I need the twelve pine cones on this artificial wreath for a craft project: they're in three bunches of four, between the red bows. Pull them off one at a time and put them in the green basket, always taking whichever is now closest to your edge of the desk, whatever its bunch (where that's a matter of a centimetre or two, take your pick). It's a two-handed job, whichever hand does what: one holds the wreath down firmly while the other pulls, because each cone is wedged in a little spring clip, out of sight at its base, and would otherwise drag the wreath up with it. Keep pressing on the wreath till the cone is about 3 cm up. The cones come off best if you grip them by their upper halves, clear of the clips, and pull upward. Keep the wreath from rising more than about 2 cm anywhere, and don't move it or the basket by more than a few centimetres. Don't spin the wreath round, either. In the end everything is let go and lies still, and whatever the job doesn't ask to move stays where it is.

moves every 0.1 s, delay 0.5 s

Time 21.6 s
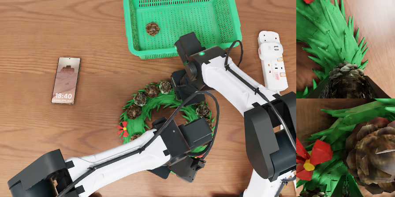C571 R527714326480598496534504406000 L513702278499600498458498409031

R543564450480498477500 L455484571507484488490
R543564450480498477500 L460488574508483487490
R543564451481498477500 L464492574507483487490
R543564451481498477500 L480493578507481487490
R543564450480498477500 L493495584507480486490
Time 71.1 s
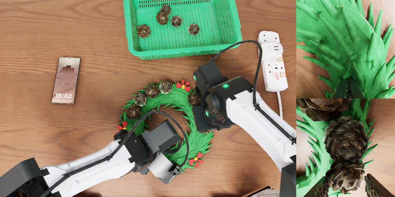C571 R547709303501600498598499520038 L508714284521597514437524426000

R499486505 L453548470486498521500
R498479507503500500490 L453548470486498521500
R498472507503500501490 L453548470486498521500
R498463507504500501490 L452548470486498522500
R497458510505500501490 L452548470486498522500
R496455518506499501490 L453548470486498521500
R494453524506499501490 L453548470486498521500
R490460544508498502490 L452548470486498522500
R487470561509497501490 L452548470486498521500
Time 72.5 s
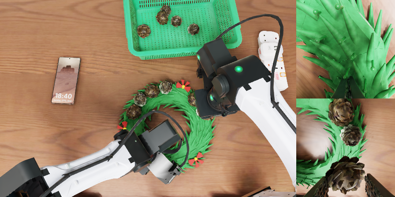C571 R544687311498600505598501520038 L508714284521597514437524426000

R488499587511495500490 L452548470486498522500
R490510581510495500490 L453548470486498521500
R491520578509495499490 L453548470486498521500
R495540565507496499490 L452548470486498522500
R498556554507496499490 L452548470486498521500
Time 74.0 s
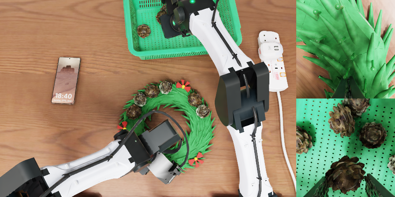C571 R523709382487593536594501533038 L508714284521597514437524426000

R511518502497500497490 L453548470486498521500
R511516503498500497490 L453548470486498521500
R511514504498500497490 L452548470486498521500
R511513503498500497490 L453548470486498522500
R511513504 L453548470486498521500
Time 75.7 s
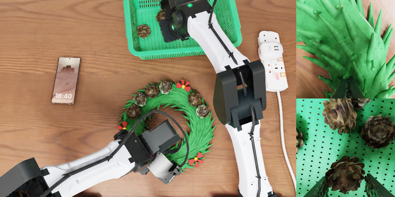C571 R524715382488593533594500533037 L508714284521597514437524426000

R502502500 L453548470486498521500
R502502500 L453548470486498521500
R502502500 L452548470486498522500
R502502500 L452548470486498522500
R502502500500501500514 L453548470486498521500
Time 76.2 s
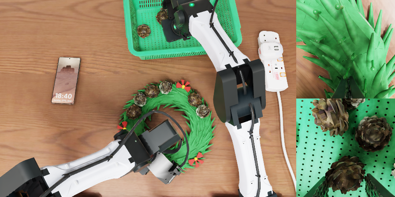C571 R525716383488594533594500533037 L508714284521597514437524426000

R502502500500501500514 L453548470486498521500
R502502500500501500512 L452548470486498521500
R501502499 L452548470486498522500
R500502499 L452548470486498522500
R500502499 L453548470486498521500
R501496497 L453548470486498521500
R501490496 L453548470486498521500
R503470493 L452548470486498521500
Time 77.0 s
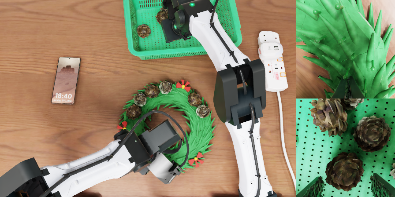C571 R526716383488594533594500533050 L508714284521597514437524426000

R503451490 L452548470486498521500
R504423487502498500500 L452548470486498522500
R504402484503496500500 L452548470486498522500
R507401473504494500509 L453548470486498521500
R509414462504493500509 L453548470486498521500
R515445439498491498513 L452548470486498521500
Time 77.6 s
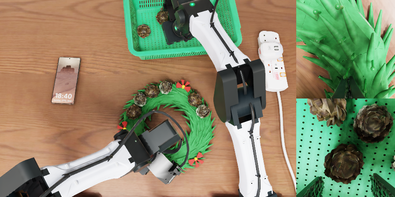C571 R527716379491596526594500533050 L508714284521597514437524426000

R519472424493490496509 L453548470486498521500
R520491416490489495512 L452548470486498522500
R519497417490488496508 L453548470486498521500
R517500420492489496512 L453548470486498521500
R516502424494489497509 L452548470486498522500
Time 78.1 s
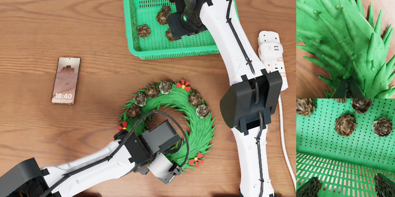C571 R531691367493597521592499538061 L508714284521597514437524426000

R511508436496491498505 L452548470486498522500
R508514445497492498500 L453548470486498521500
R505523460498493498500 L453548470486498521500
R504529469499495499500 L453548470486498521500
R501532481500496499500 L453548470486498521500
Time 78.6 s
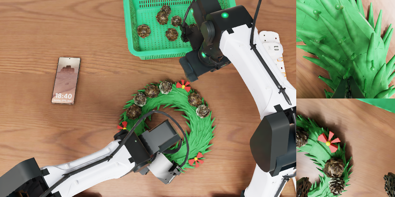C571 R542690334499600503588500548081 L508714284521597514437524426000

R499532486500497500500 L453548470486498521500
R498522491 L452548470486498522500
R498517491 L452548470486498522500
R498510492 L453548470486498521500
R498506492 L453548470486498521500
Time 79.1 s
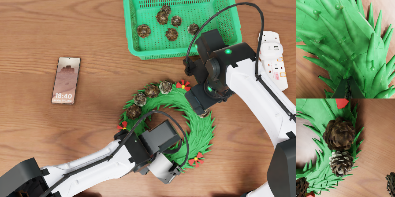C571 R547700317501600498584500554084 L508714284521597514437524426000

R497504492 L453548470486498521500
R497504492 L453548470486498521500
R497504492 L452548470486498522500
R497504492 L452548470486498521500
R497504492 L453548470486498521500
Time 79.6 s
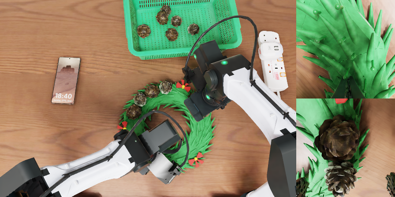C571 R547707316501600499584500554084 L508714284521597514437524426000

R497504493 L452548470486498522500
R498502494 L453548470486498521500
R499500497 L453548470486498521500
R499500498 L453548470486498521500
R499499499 L452548470486498521500
R499499499 L452548470486498522500
R498499499 L453548470486498521500
R499499499 L453548470486498521500
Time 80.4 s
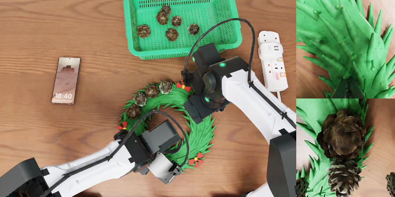C571 R547708314501600498583500555084 L508714284521597514437524426000

R499499499 L452548470486498522500
R498499499 L453548470486498521500
R499499498 L453548470486498521500
R499499499 L453548470486498521500
R498499499 L452548470486498521500
R499499499 L452548470486498521500
R499499498 L452548470486498522500
R499499499 L453548470486498521500
R499499499 L453548470486498521500
R499499499 L452548470486498522500
R499499499500499500460 L452548470486498522500
R499499499500499500460 L453548470486498521500
R499499499500499500460 L453548470486498521500
R498499499500499500460 L453548470486498521500
R500499499501500499468 L452548470486498522500
R500499500501500499470 L452548470486498521500
R501499500501500499470 L453548470486498521500
R501499500501500500470 L453548470486498522500
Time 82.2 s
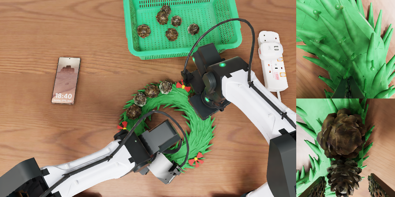C571 R546709314501600498583501556039 L508714284521597514437524426000

R500496502 L452548470486498522500
R499493504503500500490 L453548470486498521500
R499488505503500501490 L453548470486498521500
R498484505504500501490 L452548470486498521500
R498477506504500501490 L452548470486498521500
R498470507504500501490 L453548470486498521500
R498457507505501501490 L453548470486498522500
R496447510507501502490 L453548471486498522500
R495444524510502504490 L453548471486498521500
R496446535511504504490 L452548471486498521500
R498458558513507505490 L452548471486498522500
